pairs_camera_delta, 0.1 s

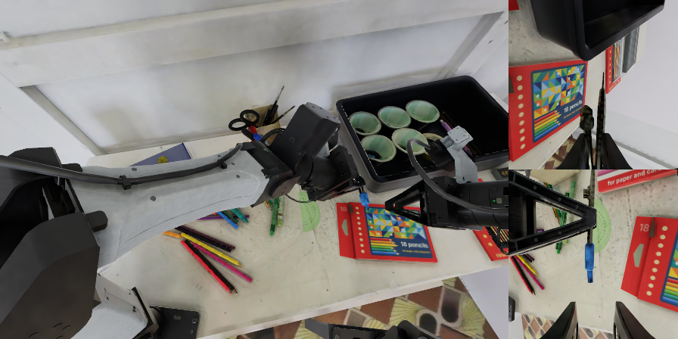R 244 61 388, -49 16 86, 87 18 46, 26. L 202 26 455, 86 20 46, 50 -49 -72, 12. Camera 567, -4 -51 -86

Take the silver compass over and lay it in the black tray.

R: position x=-4 y=+0 z=+4 rotation rx=-0.1 ry=+0.2 rz=+0.2 grip=+1 | L: position x=+1 y=-1 z=-1 rotation rx=+0.1 ry=+0.2 rz=-0.2 grip=-12
